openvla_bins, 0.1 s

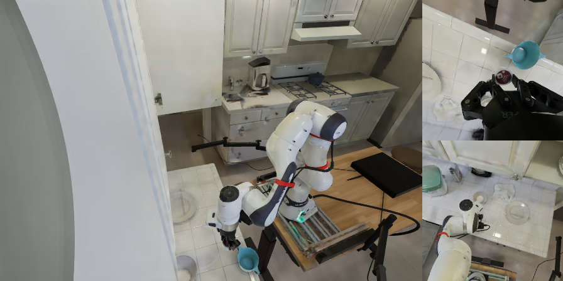R 71 462 912, 2 81 59, 59 47 -66, 50. Camera 1043, 0 -80 -60

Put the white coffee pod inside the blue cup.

144 134 123 128 124 126 29
